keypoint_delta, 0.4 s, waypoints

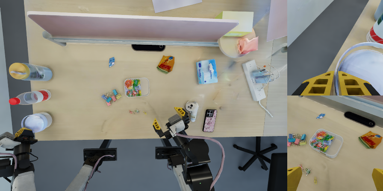R 131 513 -139, -40 60 69, 87 1 50, 94. L -592 650 -241, -39 59 71, 88 1 48, 3. Camera 762, 6 99 -10, 100 -6 0

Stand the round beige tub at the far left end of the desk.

R500500501497499497505499501 L501520498502502500509503504
